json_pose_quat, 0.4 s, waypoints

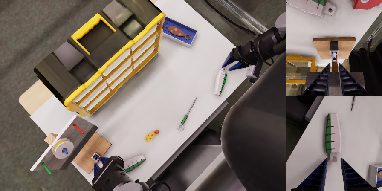R 158 -373 31, 17 52 -84, 80 42 42, 33. L 249 229 96, 54 7 -84, -14 99 0, 21. Camera 178 82 1016, 14 -14 -98, -71 -71 0
{"right": {"position": [0.158, -0.373, 0.031], "rotation": [0.052, -0.461, -0.841, -0.279], "gripper": 0.033}, "left": {"position": [0.249, 0.229, 0.096], "rotation": [0.283, -0.066, 0.957, 0.019], "gripper": 0.021}}

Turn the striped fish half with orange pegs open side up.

{"right": {"position": [0.161, -0.368, 0.022], "rotation": [0.052, -0.460, -0.842, -0.278], "gripper": 0.032}, "left": {"gripper": 0.022}}
